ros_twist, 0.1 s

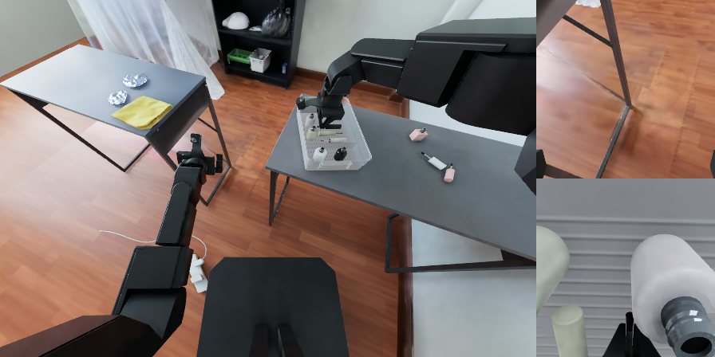R 677 -166 18, 0 -1 -100, 100 1 0, 5. L 610 259 -72, 85 7 -52, 1 -99 -13, 99. Base. Camera 218 25 439, 50 0 -87, 0 -100 1

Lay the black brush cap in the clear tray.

right_twist: {linear: {x: -0.020, y: -0.006, z: 0.009}, angular: {x: -0.08, y: 0.10, z: -0.04}}
right_gripper: {position: 0.016}
left_twist: {linear: {x: 0.000, y: 0.000, z: 0.000}, angular: {x: 0.00, y: 0.00, z: 0.00}}
left_gripper: {position: 0.099}
cmd_vel: {linear: {x: 0.000, y: 0.000}, angular: {z: 0.00}}
